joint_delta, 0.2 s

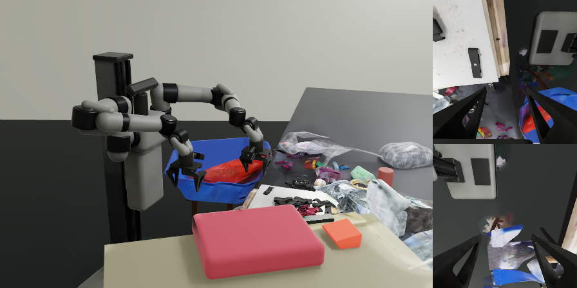R joints -92 78 -80 -139 14 50 -72, 344 -177 107, -1 1 -100, 100 1 -1, 89. L joints -81 31 -64 -98 -2 58 -87, 521 62 109, 0 -1 -100, -100 -3 0, 71. Torso joints 360. Base. Camera 1134 -1519 841, -42 84 -34, 90 45 0

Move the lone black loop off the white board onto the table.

R500500500500500500500499 L500500500500500500500499 B510499497
